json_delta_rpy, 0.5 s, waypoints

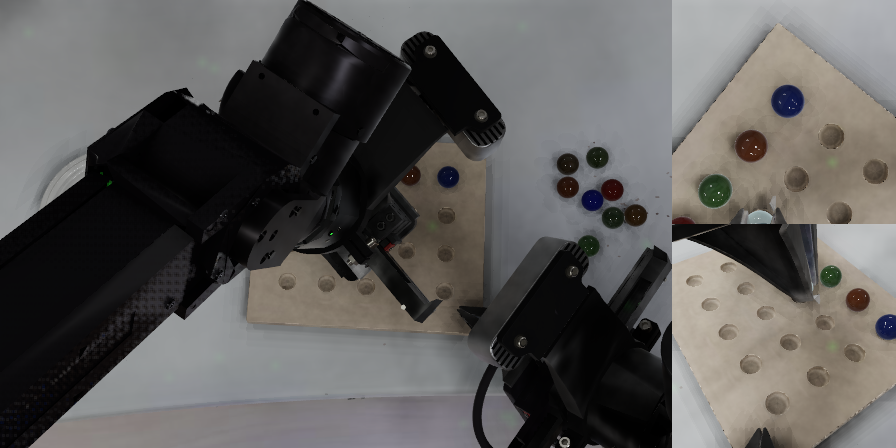R 311 -77 16, 55 68 -48, 78 -62 1, 0. L 385 -14 23, 25 -33 -91, -80 -60 0, 12. Camera 162 6 691, 30 0 -95, -3 -100 -1

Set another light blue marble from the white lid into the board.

{"right": {"position": {"x": -1.5, "y": -1.1, "z": -3.0}, "rotation": {"roll": -0.8, "pitch": 1.0, "yaw": -0.3}}, "left": {"position": {"x": 0.3, "y": 0.1, "z": -0.1}, "rotation": {"roll": 0.0, "pitch": 0.1, "yaw": 0.1}, "grip": 0.31}}
